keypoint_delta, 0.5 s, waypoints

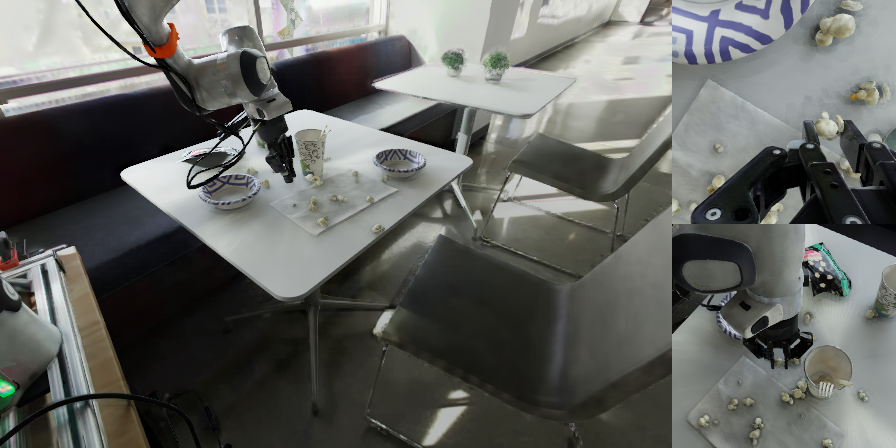R -125 426 804, 24 97 -3, 19 -2 98, 25. Camera 463, -1 59 81, 100 1 0

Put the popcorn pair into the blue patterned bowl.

R457440479473504505470505496
